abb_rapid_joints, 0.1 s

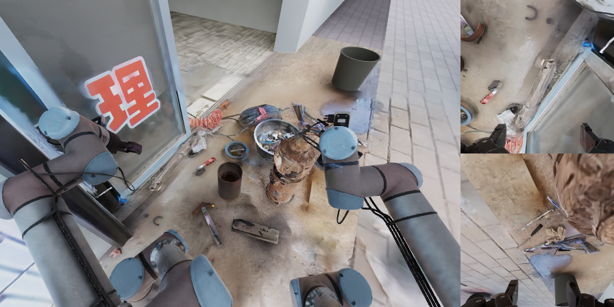R joints 100 -119 110 -120 -127 43, 395 -342 489, 60 -51 -62, 68 73 7, 60. L joints -45 -54 -110 -84 70 42, 383 449 419, 49 -1 -87, 0 100 -1, 87. Camera -100 52 981, 66 0 -75, 3 -100 3
T_ROB_R: MoveAbsJ [100.2,-118.6,110.0,-120.5,-126.8,42.6], vmax, fine, tool0;
T_ROB_R: g_MoveTo 59.8;
T_ROB_L: MoveAbsJ [-44.7,-54.3,-110.0,-84.4,69.5,41.9], vmax, fine, tool0;
T_ROB_L: g_MoveTo 87.2;

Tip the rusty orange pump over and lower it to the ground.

T_ROB_R: MoveAbsJ [118.6,-116.1,107.2,-118.4,-142.2,49.5], vmax, fine, tool0;
T_ROB_R: g_MoveTo 59.9;
